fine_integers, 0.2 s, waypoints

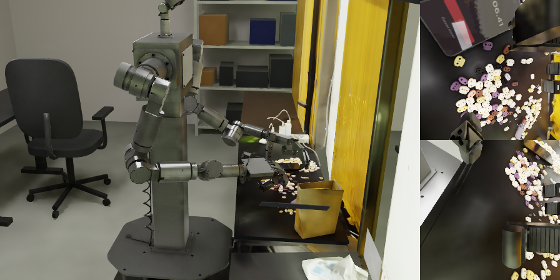R 393 -112 66, -11 48 -87, -99 6 16, 123, tips -60 -29 152, -101 -167 146, -80 -192 142, -5 -90 64. L 495 90 68, -19 -46 -87, 97 4 -23, 124, tips -62 50 146, -92 188 127, -72 217 120, -11 105 32. Base. Camera 395 -1788 856, -11 93 -34, 99 12 0
39289,-11202,6560,-18907,20948,6469,12270,-6020,-2925,15177,-10099,-16703,14650,-7964,-19168,14171,-549,-8998,6410,49499,8981,6792,19326,21251,-7188,12353,-6157,4997,14604,-9220,18784,12738,-7234,21678,12024,-1117,10493,3196,0,0,0

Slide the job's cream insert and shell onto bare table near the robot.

39362,-11247,5441,-18989,21095,6547,12287,-6022,-2934,15177,-10104,-16710,14649,-7996,-19213,14159,-552,-8991,6384,49023,9143,5032,19320,21379,-7337,12400,-6120,5021,14591,-9231,18801,12734,-7206,21634,12045,-1110,10492,3220,-3,-8,5
